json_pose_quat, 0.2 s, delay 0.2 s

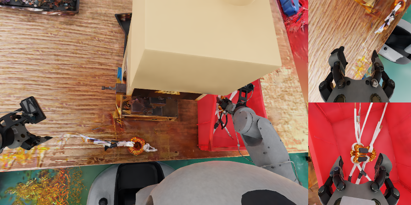R 369 -332 99, 57 -20 -80, -30 -95 2, 98. L 260 403 177, 31 -50 -81, -85 -53 1, 74. Camera 151 196 880, 26 -22 -94, -6 -97 22
{"right": {"position": [0.369, -0.332, 0.099], "rotation": [0.059, 0.937, -0.143, 0.314], "gripper": 0.098}, "left": {"position": [0.260, 0.403, 0.177], "rotation": [0.153, 0.832, -0.460, 0.270], "gripper": 0.074}}

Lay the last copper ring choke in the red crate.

{"right": {"position": [0.345, -0.320, 0.162], "rotation": [0.007, 0.942, -0.005, 0.335]}, "left": {"position": [0.259, 0.403, 0.177], "rotation": [0.153, 0.832, -0.461, 0.269], "gripper": 0.075}}
